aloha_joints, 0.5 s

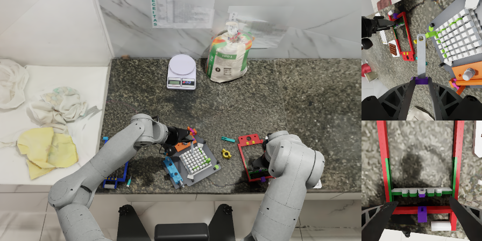R joints 33 -71 -106 -90 141 23 21, 393 -383 50, 0 0 -100, 17 -99 0, 80. L joints 31 -55 -30 -93 29 -38 -50, 471 -55 196, 17 -71 -69, 8 71 -70, 23. Camera 8 12 1236, 47 -2 -88, -2 -100 2
[0.541, -0.958, -0.518, -1.630, 0.505, -0.659, -0.875, 0.27, 0.583, -1.245, -1.845, -1.566, 2.464, 0.410, 0.371, 0.97]

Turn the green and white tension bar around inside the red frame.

[0.541, -0.958, -0.518, -1.630, 0.505, -0.659, -0.875, 0.13, 0.502, -1.237, -1.819, -1.519, 2.478, 0.388, 0.353, 0.97]
